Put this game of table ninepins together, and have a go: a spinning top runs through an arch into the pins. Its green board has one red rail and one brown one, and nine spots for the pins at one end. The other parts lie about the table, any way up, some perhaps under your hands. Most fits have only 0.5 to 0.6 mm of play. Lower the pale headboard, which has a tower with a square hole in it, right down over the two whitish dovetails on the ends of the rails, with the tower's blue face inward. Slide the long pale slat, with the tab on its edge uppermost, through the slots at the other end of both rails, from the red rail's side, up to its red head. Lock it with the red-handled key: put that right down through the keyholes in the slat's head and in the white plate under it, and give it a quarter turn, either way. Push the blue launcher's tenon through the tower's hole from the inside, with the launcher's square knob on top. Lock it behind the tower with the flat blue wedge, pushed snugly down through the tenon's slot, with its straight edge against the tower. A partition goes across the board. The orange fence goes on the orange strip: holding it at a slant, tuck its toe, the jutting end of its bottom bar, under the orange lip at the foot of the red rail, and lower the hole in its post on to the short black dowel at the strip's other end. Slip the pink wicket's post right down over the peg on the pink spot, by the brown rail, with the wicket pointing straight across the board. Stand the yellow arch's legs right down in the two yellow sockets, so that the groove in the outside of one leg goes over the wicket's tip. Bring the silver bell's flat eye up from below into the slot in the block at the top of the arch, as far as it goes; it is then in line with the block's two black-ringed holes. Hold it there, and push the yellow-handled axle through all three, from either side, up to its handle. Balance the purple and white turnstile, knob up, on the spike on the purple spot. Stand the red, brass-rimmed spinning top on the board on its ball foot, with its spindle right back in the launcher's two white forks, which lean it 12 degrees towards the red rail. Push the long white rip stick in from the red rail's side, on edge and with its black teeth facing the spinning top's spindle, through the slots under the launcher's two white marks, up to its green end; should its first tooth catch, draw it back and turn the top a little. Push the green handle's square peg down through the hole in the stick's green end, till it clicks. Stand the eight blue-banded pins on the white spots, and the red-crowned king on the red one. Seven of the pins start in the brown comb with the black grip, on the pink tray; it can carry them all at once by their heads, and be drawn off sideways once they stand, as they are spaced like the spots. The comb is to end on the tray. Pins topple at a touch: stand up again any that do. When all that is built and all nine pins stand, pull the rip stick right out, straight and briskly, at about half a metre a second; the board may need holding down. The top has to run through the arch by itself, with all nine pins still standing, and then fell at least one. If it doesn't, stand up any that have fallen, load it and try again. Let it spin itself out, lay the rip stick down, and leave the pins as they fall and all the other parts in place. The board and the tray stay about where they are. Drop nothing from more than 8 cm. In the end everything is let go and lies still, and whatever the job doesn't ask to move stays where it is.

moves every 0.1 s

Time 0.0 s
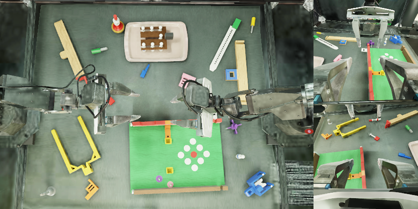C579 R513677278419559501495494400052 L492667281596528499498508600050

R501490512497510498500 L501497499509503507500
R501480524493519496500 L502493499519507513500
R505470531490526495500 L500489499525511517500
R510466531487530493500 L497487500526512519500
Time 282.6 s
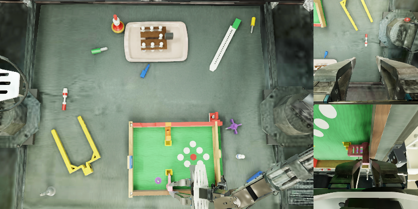C579 R513701223431573500498499600014 L427634279499600500600501500036

R500499501
R501499501
hold
R502500500
hold
R501501500
hold
R501501499
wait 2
R500501498
R500501498
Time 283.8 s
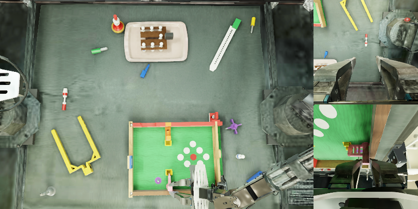C579 R513701223432573500498499600014 L427634279499600500600501500036

R499501498
R499501499
R499501499
R498500500
hold
hold
R498499501
R498500501
R499499502
R499499502
hold
R500499502
R501499502
hold
R501499500
R501500500
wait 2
R501500500
R501501499
R500501498
R500502498
R500501498
R499502498
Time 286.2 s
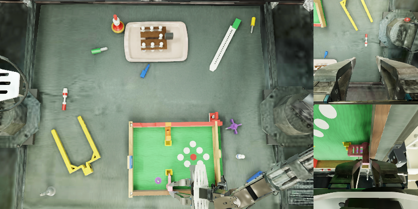C579 R513701223431573500498499600014 L427634279499600500600501500036

R499502498
R499502498
R498502499
R498503500
R499503500
R498501500
R498501500
R499501501
R499502501
R499501501
hold
R500501501
hold
R501501500
R501501501
R502501500
hold
R501500499
hold
R501500499
R500500499
hold
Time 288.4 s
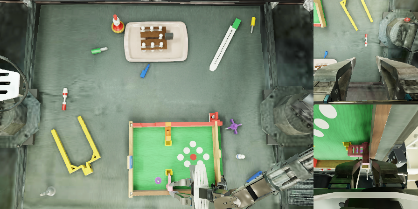C579 R513701223431573500498499600014 L426634279499600500600501500036

R499500498
R499500498
R499500499
R498500498
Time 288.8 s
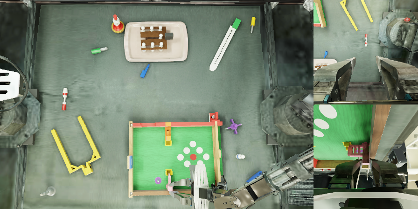C579 R513701223432573500498499600014 L426634279499600500600501500036

R498500498
R498500499
R498500499
R498500500
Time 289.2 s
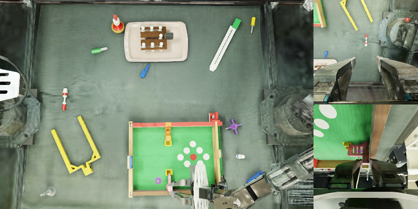C579 R513701223432573500498499600014 L426634279499600500600501500036

R498500501
R499500501
hold
R500499501
hold
hold
R501499501
hold
hold
R501499500
R500500500
R500500500
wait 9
R500501501
R500503502
R499503501
R500503501
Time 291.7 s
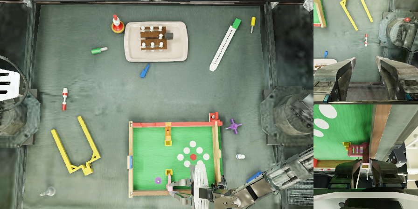C579 R513701223431573499498499600014 L426634279499600500600501500036

R500503501
R500503500
R500503500
R500503500
R500502500
R500502500
R500501500
R500500500
R500499500
R500499500
R500499500500500500514
R499498500500500500508
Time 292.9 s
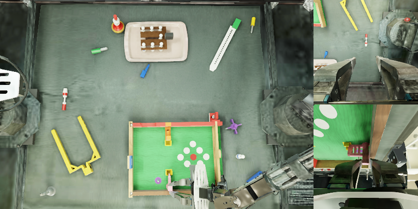C579 R513702223432573499498499600019 L426634279499600500600501500036

R499498501500500500505
R499498500
R499498500
R499498500
R499498500
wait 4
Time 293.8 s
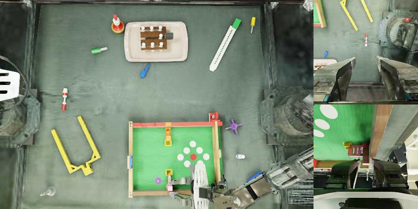C579 R513702223432573499498499600022 L426634279499600500600501500036

hold
R504482498499500501500
R509466496498500502500
R523458492499498501515
R536462487500495499515
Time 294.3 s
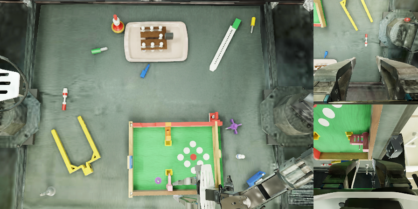C579 R517691222431572498496499600031 L426634279499600500600501500036

R544474486501494497509
R544483489501493496500
R541490491502493495500
R541493493502493495500
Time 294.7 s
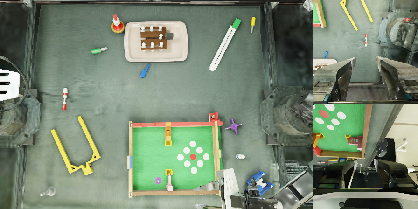C579 R529684219434574494489498599036 L426634279499600500600501500036

R543496493503492494500
R542497494503492494500
R543499496503492494500
R544502497503491493500
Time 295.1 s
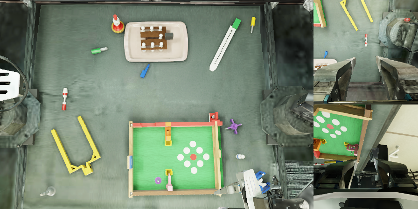C579 R545681217440579489478496597036 L426634279499600500600501500036

R543503498503491493500
R543505500503490493500
R544507501504489493500
R543508502504489493500
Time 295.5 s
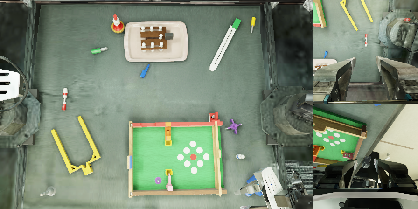C579 R560681218447583485465495594036 L426634279499600500600501500036

R543510503504489493500
R543512505504488492500
R542513506505488492500
R540516507505488492500
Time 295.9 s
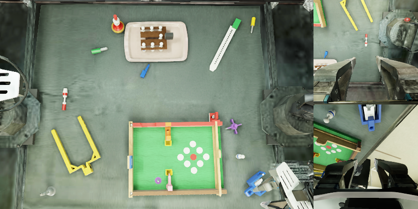C579 R574683220456588481452495588036 L426634279499600500600501500036

R536518507505489493500
R530518507504490494500
R523515505504493495500
R513517504503496497500
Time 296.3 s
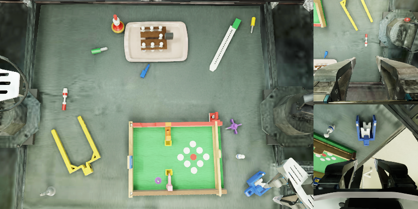C579 R582686222463591479443496582036 L426634279499600500600501500036

R507519503504498498500
R503519502503499498500
R502518501503499498500
R501517502503500498500
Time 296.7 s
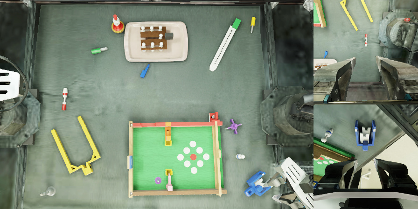C579 R583690222465591479441496581036 L426634279499600500600501500036

R501516502504500499500
R500515502504500499500
R500515502503500499500
R500513503503501498500
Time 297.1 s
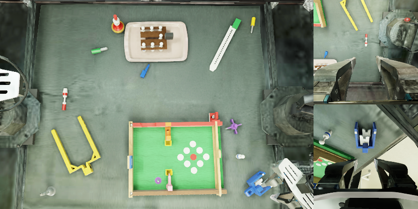C579 R583693222465591480441495581036 L426634279499600500600501500036

R501510503503501498500
R501508503
R502507502
R502507502
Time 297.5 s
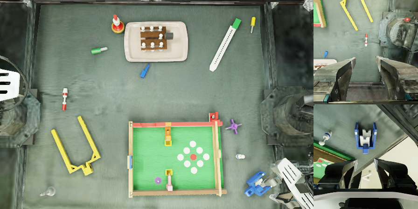C579 R583694222465592481441495581036 L426634279499600500600501500036

R502507502
R501505502
R501503501
hold
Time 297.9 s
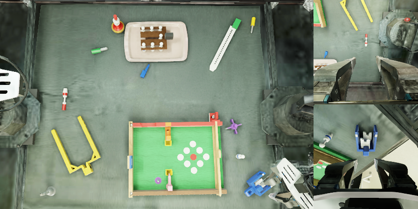C579 R583695222466592482442494581036 L426634279499600500600501500036

hold
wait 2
R499505500
R498509499
R499507499
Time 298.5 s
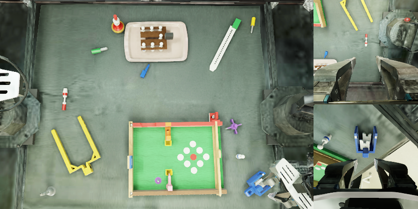C579 R583697222466593483441494581036 L426634279499600500600501500036

R499504500
hold
hold
hold
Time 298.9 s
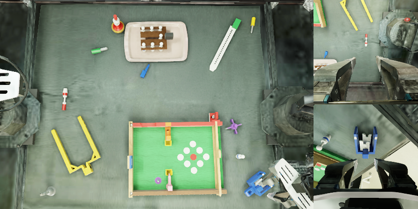C579 R583698222466592483441494581036 L426634279499600500600501500036

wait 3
R498504500
R498508500
R498510500
R498510499
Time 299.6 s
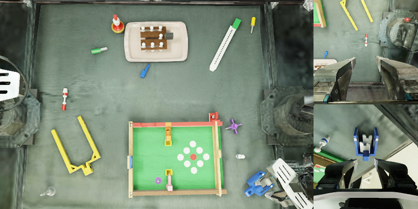C579 R582700222466592483442494581036 L426634279499600500600501500036

R498508499
R498508499
R499507499
R499508499
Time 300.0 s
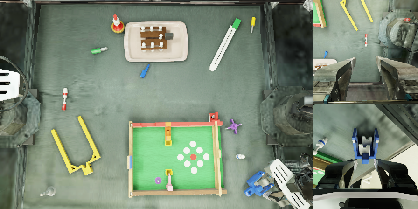C579 R582703222466592483442494581036 L426634279499600500600501500036

R499505500
R499502500
hold
hold
hold
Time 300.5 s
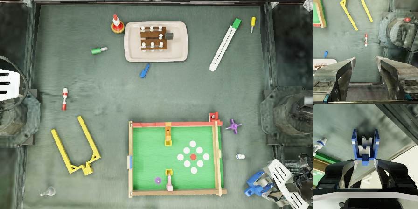C579 R582704222466592483442494581036 L426634279499600500600501500036

R500500500499500500464
R500500500499500500464
R500500500500500500478
R500500500500500500487
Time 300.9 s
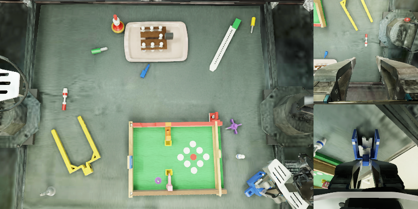C579 R582704222466592482442494581014 L426634279499600500600501500036

R500500500500500501487
R500499500500500500487
hold
hold
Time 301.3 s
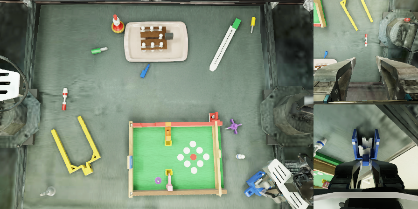C579 R582704222466592482442494581014 L426634279499600500600501500036

hold
hold
R498481495498500501490
R496463491496501502490
R483460489496505501490
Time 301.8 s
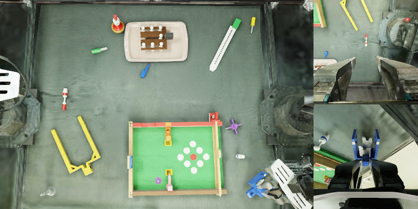C579 R581698221465592482442494581014 L426634279499600500600501500036

R471468489498508500490
R467477492499510499490
R465481493499509499490
R462482493498509500490
